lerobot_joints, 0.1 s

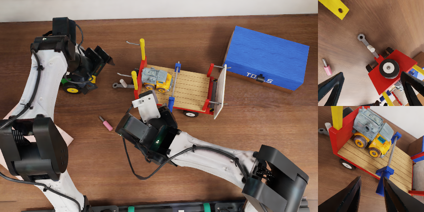R joints 59 100 64 -27 49 24, 308 11 139, 79 -13 -60, 17 -89 41, 35. L joints 0 112 97 -62 23 -44, 423 187 156, 20 -40 -90, 63 -65 43, 89. Camera 23 28 898, 36 -2 -93, -4 -100 0
{"right_j1.pos": 59.0, "right_j2.pos": 99.9, "right_j3.pos": 63.8, "right_j4.pos": -27.0, "right_j5.pos": 48.7, "right_j6.pos": 24.3, "right_grip.pos": 35, "left_j1.pos": 0.1, "left_j2.pos": 112.2, "left_j3.pos": 96.9, "left_j4.pos": -62.0, "left_j5.pos": 23.3, "left_j6.pos": -44.3, "left_grip.pos": 89}

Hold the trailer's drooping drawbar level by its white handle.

{"right_j1.pos": 63.4, "right_j2.pos": 106.9, "right_j3.pos": 63.4, "right_j4.pos": -21.5, "right_j5.pos": 56.1, "right_j6.pos": 29.1, "right_grip.pos": 36, "left_j1.pos": 2.4, "left_j2.pos": 108.1, "left_j3.pos": 92.3, "left_j4.pos": -57.4, "left_j5.pos": 16.2, "left_j6.pos": -35.7, "left_grip.pos": 90}
